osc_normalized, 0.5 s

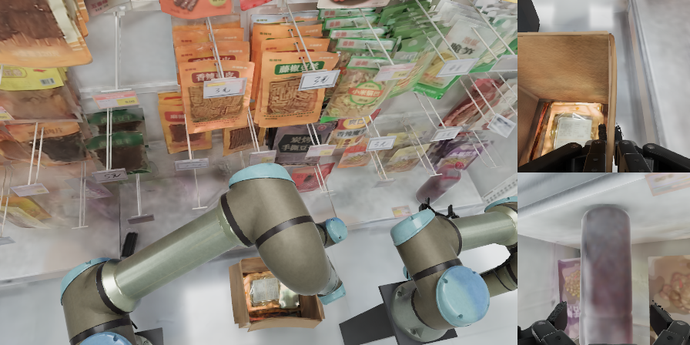R 391 -780 286, 85 -49 -18, 50 87 0, 87. L 277 -73 286, 6 50 -86, 100 -4 5, 9. Camera -59 163 1561, 47 -17 -87, -19 -98 9

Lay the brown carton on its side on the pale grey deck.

[0.000, 0.000, 0.000, 0.000, 0.000, 0.000, -1.00, -0.146, 0.182, 0.433, -0.054, -0.673, 0.080, 1.00]
